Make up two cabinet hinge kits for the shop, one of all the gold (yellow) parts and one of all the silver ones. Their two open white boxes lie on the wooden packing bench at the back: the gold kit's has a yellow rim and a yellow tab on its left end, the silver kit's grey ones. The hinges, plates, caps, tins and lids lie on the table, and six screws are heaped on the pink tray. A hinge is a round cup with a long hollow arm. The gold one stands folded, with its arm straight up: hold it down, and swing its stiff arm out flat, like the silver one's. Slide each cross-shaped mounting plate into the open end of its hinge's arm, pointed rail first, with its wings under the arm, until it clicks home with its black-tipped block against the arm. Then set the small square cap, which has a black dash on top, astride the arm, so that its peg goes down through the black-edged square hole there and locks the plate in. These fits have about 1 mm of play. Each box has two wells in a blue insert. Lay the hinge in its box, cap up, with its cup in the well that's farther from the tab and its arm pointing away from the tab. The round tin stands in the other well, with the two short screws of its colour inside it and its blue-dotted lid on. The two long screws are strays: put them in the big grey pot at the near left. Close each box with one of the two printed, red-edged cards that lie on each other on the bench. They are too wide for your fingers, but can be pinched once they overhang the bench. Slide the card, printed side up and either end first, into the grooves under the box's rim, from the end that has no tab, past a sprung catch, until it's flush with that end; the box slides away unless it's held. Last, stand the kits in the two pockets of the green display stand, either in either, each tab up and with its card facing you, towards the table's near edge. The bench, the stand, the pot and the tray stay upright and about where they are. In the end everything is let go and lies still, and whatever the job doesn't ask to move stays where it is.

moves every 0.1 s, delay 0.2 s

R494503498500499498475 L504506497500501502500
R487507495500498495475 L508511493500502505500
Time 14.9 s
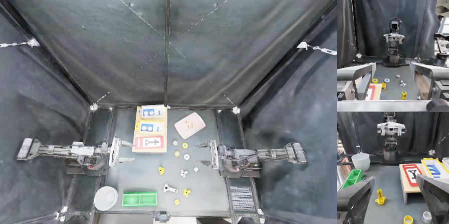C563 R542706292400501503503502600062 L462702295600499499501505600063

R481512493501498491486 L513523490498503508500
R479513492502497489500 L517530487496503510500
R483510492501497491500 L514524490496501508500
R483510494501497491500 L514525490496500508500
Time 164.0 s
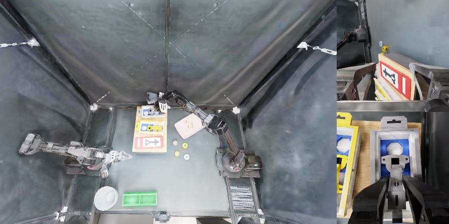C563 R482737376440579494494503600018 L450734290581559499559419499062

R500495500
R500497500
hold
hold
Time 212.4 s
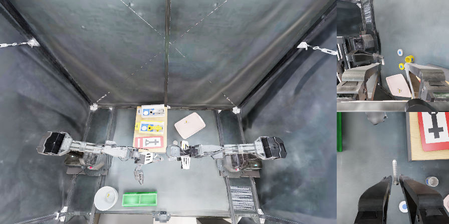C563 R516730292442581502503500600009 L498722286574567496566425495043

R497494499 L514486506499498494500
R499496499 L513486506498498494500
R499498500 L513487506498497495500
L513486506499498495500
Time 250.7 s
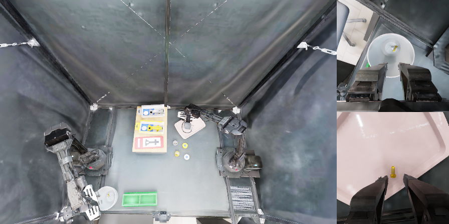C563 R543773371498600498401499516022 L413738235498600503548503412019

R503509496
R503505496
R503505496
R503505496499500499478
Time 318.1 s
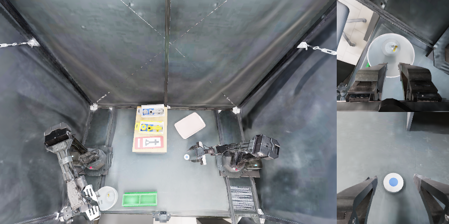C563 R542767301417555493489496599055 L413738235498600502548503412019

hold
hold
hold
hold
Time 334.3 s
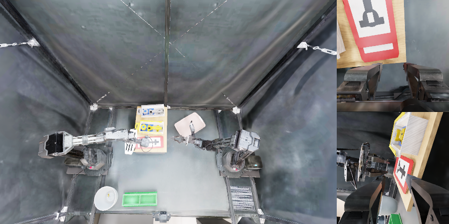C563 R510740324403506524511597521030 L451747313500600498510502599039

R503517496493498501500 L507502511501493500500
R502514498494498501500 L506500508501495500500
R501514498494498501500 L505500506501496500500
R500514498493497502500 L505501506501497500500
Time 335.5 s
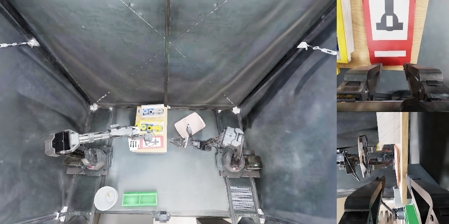C563 R508748322401502516501600497030 L453750319499600497496503600039

R502505501
R502503500
R502503499
R501502500
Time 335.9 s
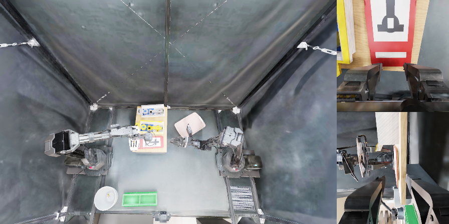C563 R508749322401502516501600497030 L454749319499600497495503600039

R501502500
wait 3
L500503500
L500506500
L500510500
L498513499
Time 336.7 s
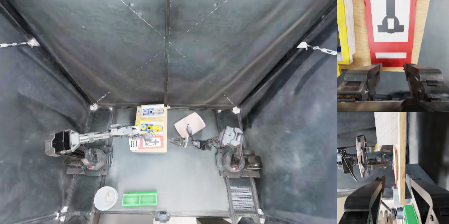C563 R508749322401502516502600497030 L454750319500600497495503600039

L496511499
L495509498
L495506498
L495506498
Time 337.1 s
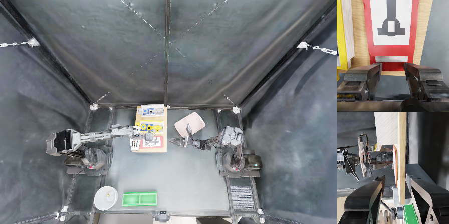C563 R508749322401502516502600497030 L455752319501600498495502600039

L502506499
L509506499
L515505499
L517504499
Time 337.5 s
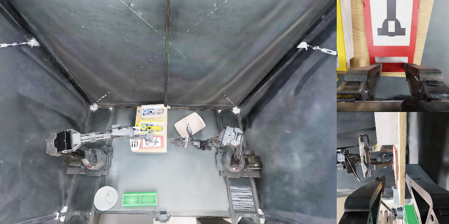C563 R508749322401502516502600497030 L456752319501600498495502600039

L518503498
L518502497
L518502496
L518503496
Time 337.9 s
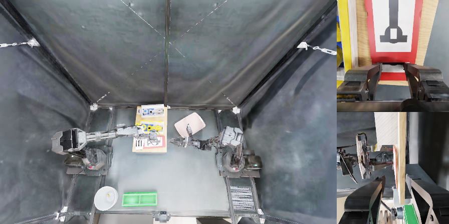C563 R508749322401502516502600497030 L461752321500600498494502600039

L513501496
L511501496
L509500496
L509500496
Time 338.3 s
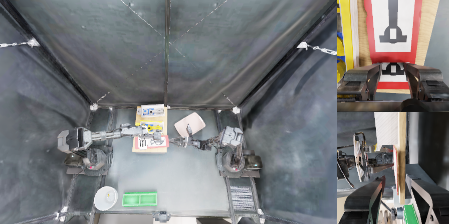C563 R508749322401502516502600497030 L467752321500600498494502600039

L509501496
L506501496
L507501496
L507501496
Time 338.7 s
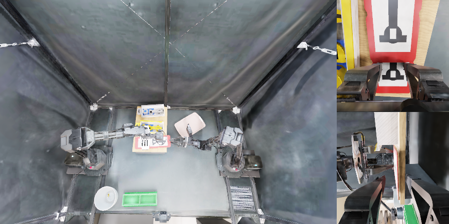C563 R508749322401502516502600497030 L470752321499600498494502600039

L506501496
L503501496
L502500496
L501500495
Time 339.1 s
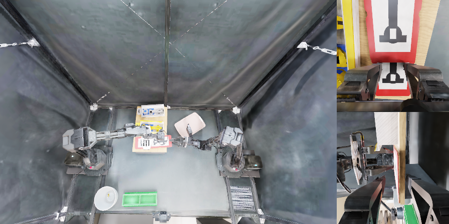C563 R508749322401502516502600497030 L472752321499600498494502600039

L501500495
L500500500500500500500
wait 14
R500501500 L498492500
R500502498 L495485500
R500502499500500499470 L495473500501500497500
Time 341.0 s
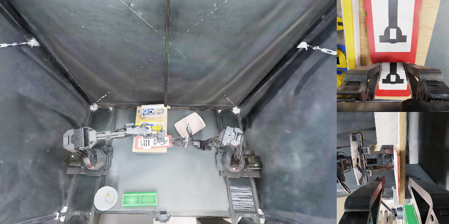C563 R508749322401502516502600497030 L472752321499600498494502600039

R499502498500500499470 L497465501502500494500
R501495499500500499484 L497463503497498491500
R502487499 L496466504492496489500
R506474499 L492470507487494488491
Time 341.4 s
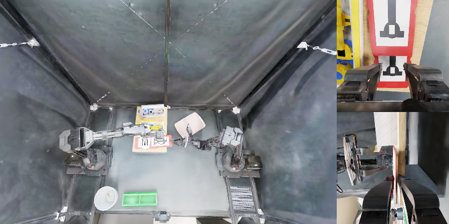C563 R509749322401502516502600497002 L471746321501600497494503600039

R508464500500501501500 L489472509485493488491
R507470501 L491480506489495492495
R509471502500502500498 L490486504490495493500
R512466504 L488488503489495492500
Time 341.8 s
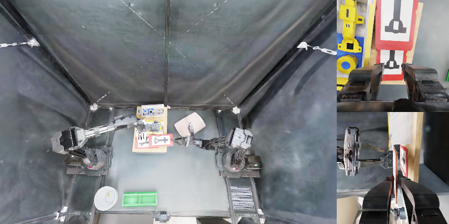C563 R510741322401503517502600498002 L469737323514598484487518598031

R513464504500502500498 L486489505488494492500
R518467508500503500498 L485491507488493492500
R522470510 L485492505487493492500
R522473511500502500498 L487494504488494492500
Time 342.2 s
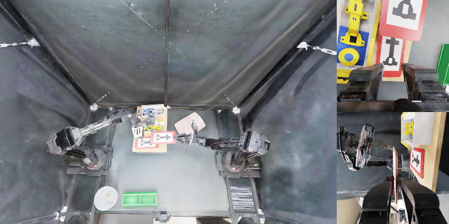C563 R515730323402502519502600498002 L466733325525593472483532593031

R526487516500503500498 L486495505488493492500
R530499518 L486496505488492491500
R529505520500502499498 L487497505489493492500
R526514520501502499498 L487498505490493492500
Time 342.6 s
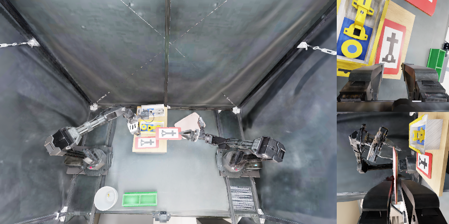C563 R524722328403502522501600497002 L462732328536585462478547585031

R522523517501502500498 L488498503489492491500
R519526516 L489498504490492491500
R516530516499502500498 L488499505489490490500
R514534517 L487500506488489488500
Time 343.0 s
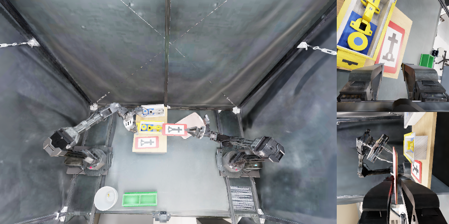C563 R533727335403502526501600498003 L458731331548576456474559576031

R508525511 L490499503491492491500
R503518507 L491500504491491490500
R499515504500501499498 L490501503489490488500
R498510503 L488502506487487487500
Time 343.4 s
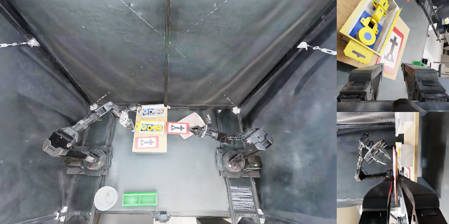C563 R538736340404502528501600497003 L454732334561565455472571565031

R498506501 L488503508486485487500
R498503500 L489505507486485487500
R498502499 L490506507487485486500
R498502499 L490506507487485486500
